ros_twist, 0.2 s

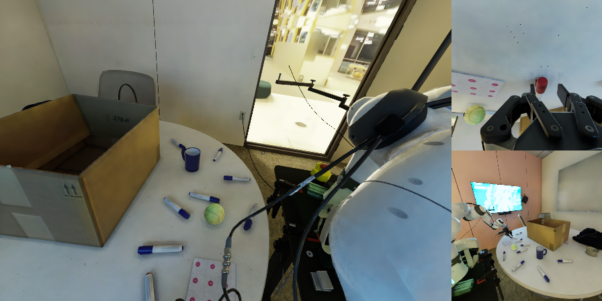R 545 428 28, 33 -58 -74, 87 49 1, 44. Camera 445 532 553, 4 -85 -53, -98 -13 14

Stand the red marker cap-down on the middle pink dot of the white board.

twist: {linear: {x: 0.051, y: -0.070, z: 0.037}, angular: {x: 0.73, y: 0.46, z: 0.02}}
gripper: {position: 0.052}
